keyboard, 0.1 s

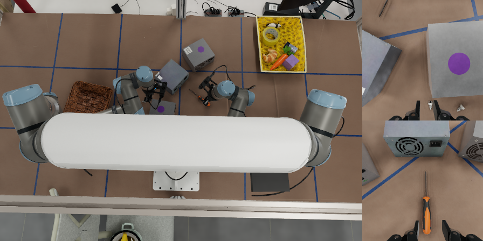R 171 1547 536, -19 97 17, 66 0 75, 46. L -160 1519 542, 0 100 0, -25 0 -97, 26. Camera 1627, 1 97 25, 100 -1 0

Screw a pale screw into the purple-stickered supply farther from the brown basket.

R> d3 f1 w1 L> a9 f9 q1
